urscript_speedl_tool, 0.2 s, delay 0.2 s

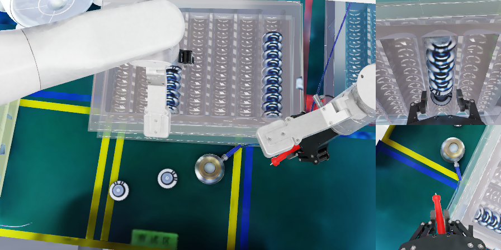R 134 777 142, -38 91 -18, -41 0 91, 13. L -85 809 323, 1 98 22, -100 0 5, 50. Camera 890, -6 97 23, 100 6 0

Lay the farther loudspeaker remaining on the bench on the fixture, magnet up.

speedl(in_tool([0.000, 0.000, 0.000, 0.00, 0.00, 0.00]), a=5) # right
rq_move(255) # right
speedl(in_tool([0.079, 0.051, -0.112, 0.26, 0.33, -0.94]), a=5) # left
rq_move(91) # left
